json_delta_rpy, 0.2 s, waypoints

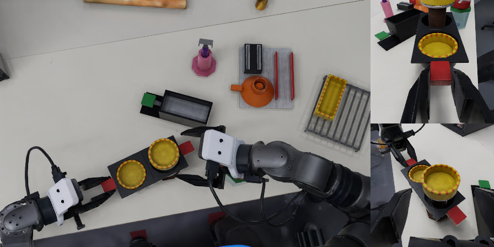R 245 5 142, 32 85 -42, 94 -35 0, 69. L 228 156 73, 24 -91 -34, -97 -26 0, 22. Camera 77 36 958, 26 -5 -96, -20 -98 0

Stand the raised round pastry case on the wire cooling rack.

{"right": {"position": {"x": 1.7, "y": -0.1, "z": 0.9}, "rotation": {"roll": 0.1, "pitch": 0.0, "yaw": 0.2}}, "left": {"position": {"x": 0.1, "y": -0.2, "z": 0.0}, "grip": 0.09}}
